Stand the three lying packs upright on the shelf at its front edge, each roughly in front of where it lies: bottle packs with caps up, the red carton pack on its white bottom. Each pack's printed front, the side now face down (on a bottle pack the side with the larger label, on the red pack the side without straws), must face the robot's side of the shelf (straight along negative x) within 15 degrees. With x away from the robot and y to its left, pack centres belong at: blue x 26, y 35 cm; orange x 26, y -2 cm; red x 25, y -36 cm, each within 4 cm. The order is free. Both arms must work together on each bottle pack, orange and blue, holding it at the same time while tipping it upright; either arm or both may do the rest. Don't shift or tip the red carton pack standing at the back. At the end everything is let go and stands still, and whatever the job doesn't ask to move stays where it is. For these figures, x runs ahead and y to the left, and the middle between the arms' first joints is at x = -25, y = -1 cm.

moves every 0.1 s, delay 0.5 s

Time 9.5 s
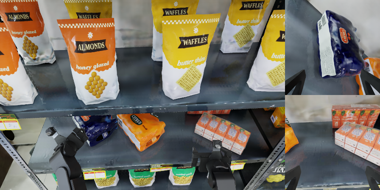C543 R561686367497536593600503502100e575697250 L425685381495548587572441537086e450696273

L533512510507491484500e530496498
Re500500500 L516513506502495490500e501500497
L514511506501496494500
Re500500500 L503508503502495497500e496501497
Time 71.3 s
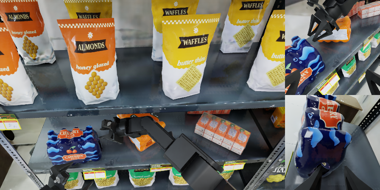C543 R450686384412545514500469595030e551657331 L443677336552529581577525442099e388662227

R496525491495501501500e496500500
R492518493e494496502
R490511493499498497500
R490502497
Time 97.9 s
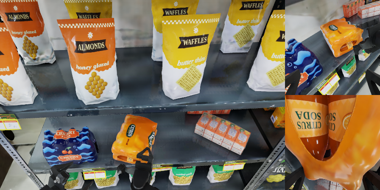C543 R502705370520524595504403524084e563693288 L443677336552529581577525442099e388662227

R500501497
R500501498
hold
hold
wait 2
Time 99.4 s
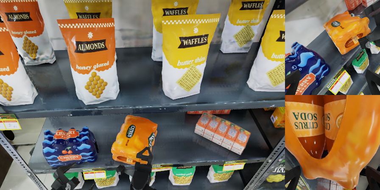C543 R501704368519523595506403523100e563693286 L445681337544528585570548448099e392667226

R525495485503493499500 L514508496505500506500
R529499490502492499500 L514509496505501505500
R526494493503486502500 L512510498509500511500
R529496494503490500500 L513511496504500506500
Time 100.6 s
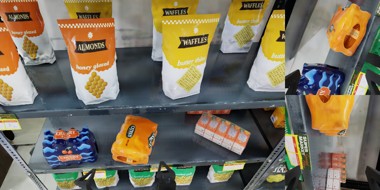C543 R518701350486516598500401516100e597688275 L459689336532514594536589474099e407678223

R531500496502491498500 L534509512501497507500
R536502498502492497500 L534507512499497505500
R531501498502492499500 L534510513497496505500
R534502498502492498500 L537507516498495505500
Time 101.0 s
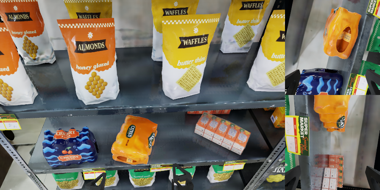C543 R528700348471512595498401512100e613678272 L466694335528513595523595480099e413683224

R529505501501496497500 L526504511498497503500
R529504503501497497500 L526505510498498503500
R527500500502493499500 L527509513497496506500
R533501500503493497500 L537507516497496504500
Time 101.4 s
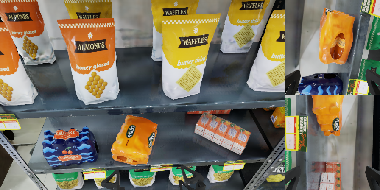C543 R535698345454508589499400508100e623669271 L476698340519517597513597480099e422689230

R531505503501497496500 L529503512499497502500
R518504505 L517506513499499502500
R509501504 L509509515499499503500
R507500504 L508505518
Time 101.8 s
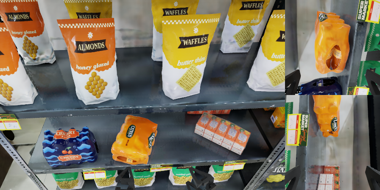C543 R542697343443505582500400506100e629662270 L486700344511522597507597477099e432695237

R507500504 L509503515500500501500
R507500505 L507504511
R507500505 L507503510499500501500
R506500504 L506502509
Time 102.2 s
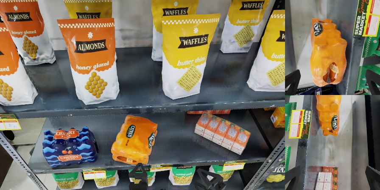C543 R549698342438505579497400504100e633656269 L495702349506525597505597475099e442698244

R504500502 L506501509500500501500
R503500501 L506502509
L506502508
L505500506
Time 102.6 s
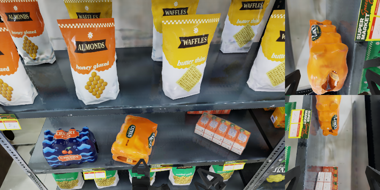C543 R549698342439505579497400504100e633656269 L497704354505525597504597474099e445698249

L503500503e498499508
L503500502
L502500502
L499501503
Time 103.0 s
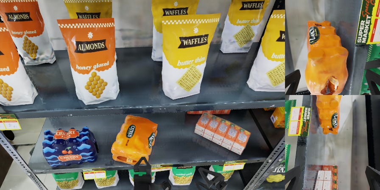C543 R550698343439505579497400504100e634656269 L498705357504526596503596474099e446699251

L499501503
L499501502
hold
hold
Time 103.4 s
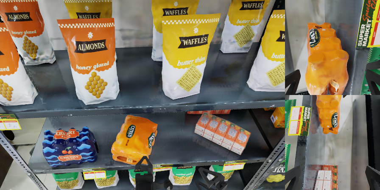C543 R551698343439505579497400504100e634656269 L499705357504526596503596474099e447699253

L498501500
hold
hold
hold
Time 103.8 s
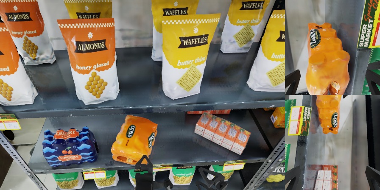C543 R551698343439505579497400504100e634656269 L500704358504526596503596474099e447699253

hold
L500500505500499500500
L501499510
L502499513
L502499513500499500500
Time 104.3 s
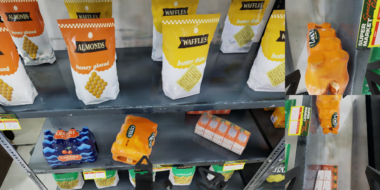C543 R551698343439505579497400504100e634656269 L499705358504526596502596474099e446698254

L502500511
L503500510
L504499509
L505499509e503499512
L505498506e501499510
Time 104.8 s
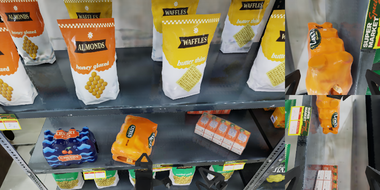C543 R551698343439505579497400504100e634656269 L499704362504525597501597475099e446698257

L505498506
L503500505
L503502504
L503500505
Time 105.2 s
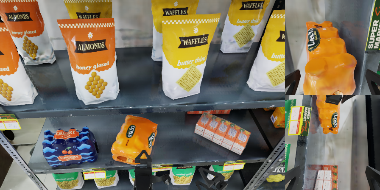C543 R551698343439505579497400504100e634656269 L498705365503526596501597474099e446698260

L503500506
L503499505
L503499503
L503499501e500499504
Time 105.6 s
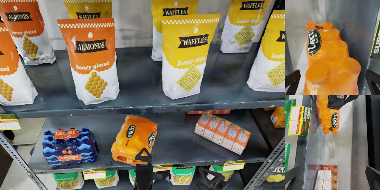C543 R551698343439505579497400504100e634656269 L499705367503526596501597474099e446698263

L503500500500499498461e500499503
L503498501501500500461
L501501500500500500472
L501500500500500500472
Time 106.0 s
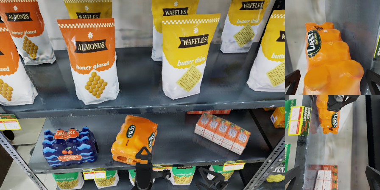C543 R551698343439505579497400504100e634656269 L499705369503526596500597474099e446697265

L501501500499500500471
hold
hold
hold
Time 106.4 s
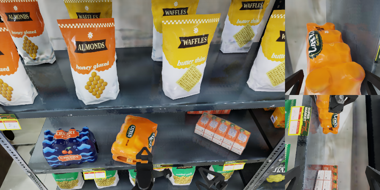C543 R551698343439505579497400504100e634656269 L499705369502526597502597474089e445697265

hold
L496499495500503500490
L491499489500506500490
L481501482500510500490
L476498477501511500490
L473498475501510501490
L472499476500510501490
L470500479500510500490
L467500481500510500490
L467501484500508501490
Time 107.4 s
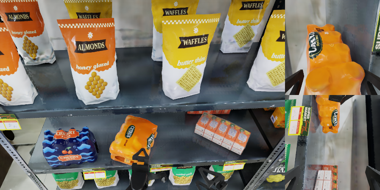C543 R551698343439505579497400504100e634656269 L496705367513526596500597474089e438696264

L468501488500506502490
L473501492500504502490
L480501495
L482501496500501501490
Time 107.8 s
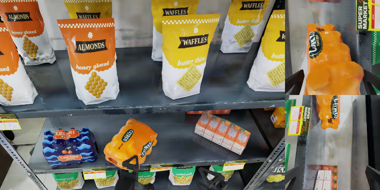C543 R551698343439505579497400504100e634656269 L489705359531526592496597474088e422691258

L482501496500502501490e482489496
L480501496500502501490
L483500497
L485500498500501501490
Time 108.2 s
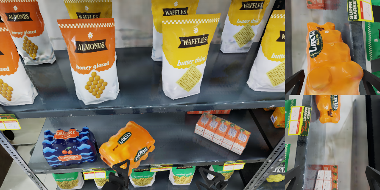C543 R551698343439505579497400504100e634656269 L481705355541526588492597475087e411686255

L485500498500502501490
L484500498
L486500499
L488500499
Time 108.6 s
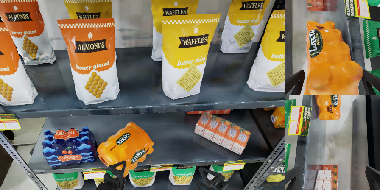C543 R551698343439505579497400504100e634656269 L478705353545526586491597476086e406683254

L488500499
L489500500
L489500500
L489500500
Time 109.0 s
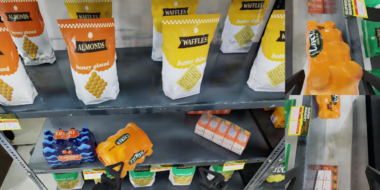C543 R551698343439505579497400504100e634656269 L476704352548526584490597476086e403681254

L490500500
L490500501
L490500501
L490500501
L490500501
L490500501
L490500501
L490500501
L490500501
L490500501
R488499509499493501500 L491500501500499501515
R476498519497486501500 L490500501500499501515
R481493523500491500500 L490500501500498501513
R476491521500490501500 L502502497
R469500517496485501500 L507503495
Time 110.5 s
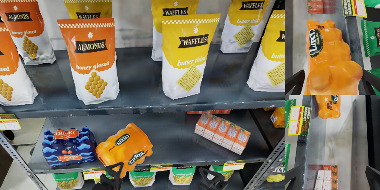C543 R551698343439505579497400504100e634656270 L475705352548526584490597476085e402680253

R476497518498490501500 L506500498
R477492522499491502500 L506500500503500498500
R471498518497486501500 L508500502507499497500
R477498518499490500500 L507506501504498498500
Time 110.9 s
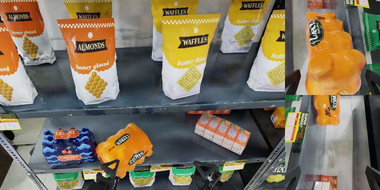C543 R545697349429508570495400507100e632656275 L471704353545526585489597476099e401679253

R475494521499490501500 L507506502503498497500
R472498519496486501500 L507502504506498497500
R477498520498491501500 L506504503504498498500
R475495521500490501500 L507503504505498497500
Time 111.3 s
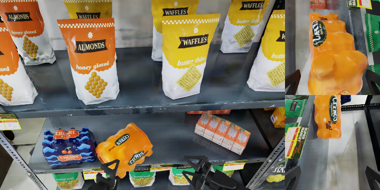C543 R536697354418511556494401512100e628657283 L471703353546522586491598480099e402680252

R473500520497485500500 L507501504507497497500
R479501521498490500500 L506502504504498498500
R480497524501491500500 L506501504504498498500
R482504518499489499500 L504501505505498498500
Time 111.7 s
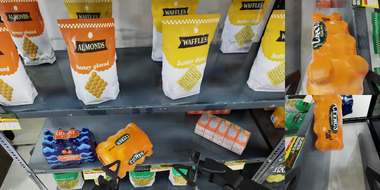C543 R527696362410512541493401514100e622659293 L473704354544514589494599487099e405683251

R483507523499491499500 L506501505505498497500
R486501515500494500500 L505501504503498499500
R490503513499496499500 L503501503
R490503509500494499500 L503499502
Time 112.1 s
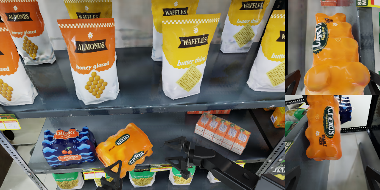C543 R519695368404512525492401515100e614660304 L474704355542506591497600495099e409685251

R490502513500495500500 L503499502
R487499510501494500500 L503499502
R489501509500496499500 L502500502
R491502508500496499500
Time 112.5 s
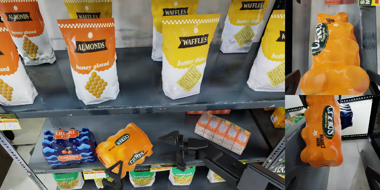C543 R514696374402513514490402515100e606660311 L475705355540500592499600500099e412687251

R491501507501495500500
R490501508501496499500
R491500506500497499500
R493498503 L500499500500500500460
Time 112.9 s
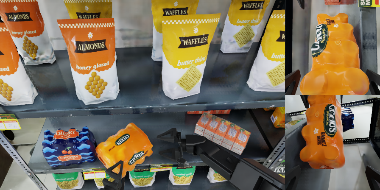C543 R513697377401513508489402515100e601659315 L476705356540500592499600500099e412687251

R494498501 L500499500500500500460
R493498500 L500499500500501499470
R493497500 L500499500500501499470
R493497500 L500499500500500500470
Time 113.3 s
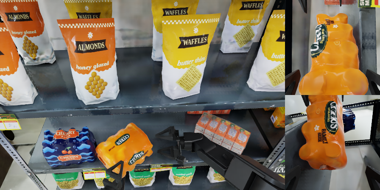C543 R511698379401513503488402515100e598659318 L476705356540500592499600500099e413687251

R494497500
R497499500
hold
hold
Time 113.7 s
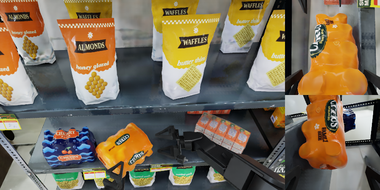C543 R511698380401513503488402515100e597659319 L476705356540501592499600500091e413687251

hold
hold
R496500499 L498496502498500498490
R493500498 L497492503495500496490
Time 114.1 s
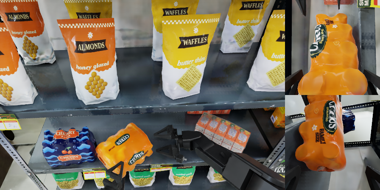C543 R510698380401513502487402514100e596658320 L476705356540501592499600500091e413687251

R490499497 L495486505494500494490
R489499497 L493483507493500494490
R489499496500498501500 L491481508495499495490
R489499495 L490481509497499496490
R489500497 L491486507
R489500498 L491489506
R488500499 L492492505
